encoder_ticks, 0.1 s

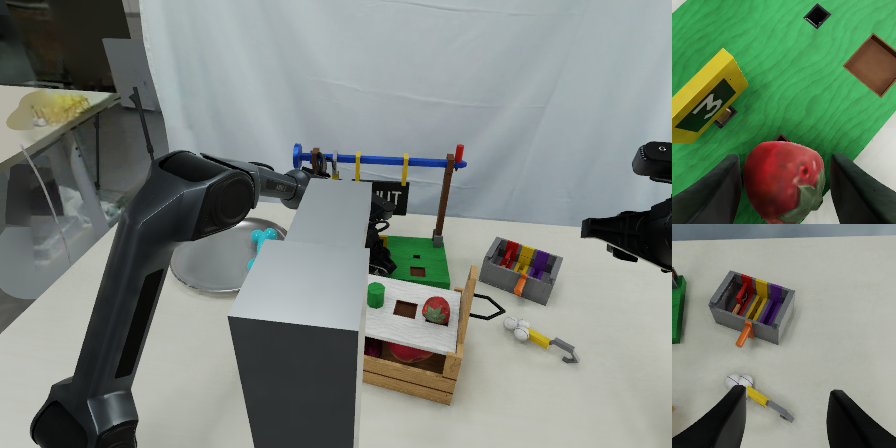R joints -30 57 -46 1 36 0, 289 -294 266, 74 -4 -67, -6 -100 -1, 41. L joints -29 127 -89 -19 30 31, 468 33 39, 37 -33 -87, -66 -75 0, 48. Camera -176 -22 566, 81 17 -56, 20 -98 0
1703,2694,1529,2055,2463,2043,41,1721,3497,1037,1836,2389,2402,48

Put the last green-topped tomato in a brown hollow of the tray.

1703,2694,1529,2055,2463,2043,42,1722,3496,1034,1830,2394,2411,26
